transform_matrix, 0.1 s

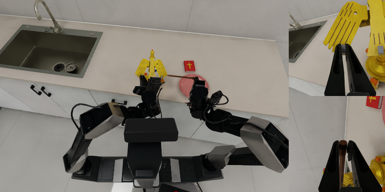R 319 -244 184, 96 -19 -19, -19 4 -98, 11. L 346 7 178, 97 24 -1, 21 -89 -41, 7. Camera -115 -7 798, 50 1 -87, -2 -100 -2
right matrix: -0.194 -0.189 0.963 0.319 -0.981 0.040 -0.190 -0.244 -0.002 -0.981 -0.193 0.184; gripper: 0.011
left matrix: 0.105 0.212 0.972 0.346 -0.401 -0.885 0.236 0.007 0.910 -0.415 -0.008 0.178; gripper: 0.007

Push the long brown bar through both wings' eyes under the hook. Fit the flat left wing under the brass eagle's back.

right matrix: -0.194 -0.190 0.963 0.319 -0.981 0.040 -0.190 -0.244 -0.002 -0.981 -0.194 0.184; gripper: 0.000
left matrix: 0.107 0.210 0.972 0.348 -0.403 -0.885 0.236 0.005 0.909 -0.416 -0.010 0.174; gripper: 0.000
